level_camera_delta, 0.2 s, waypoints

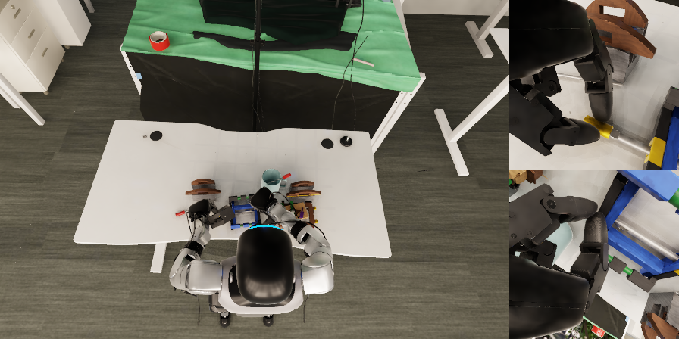R 52 1107 452, 10 98 19, -86 -1 51, 0, tips 5 81 126, 4 88 122, -44 44 62. L -129 1116 424, 30 95 4, 14 0 -99, 9, tips 18 -73 127, 18 -85 129, -33 -36 59. Camera 1129, 2 87 50, 100 -2 0

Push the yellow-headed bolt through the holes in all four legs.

R503506494497500499500t500500500i500500500 L519497503500505499491i500500500
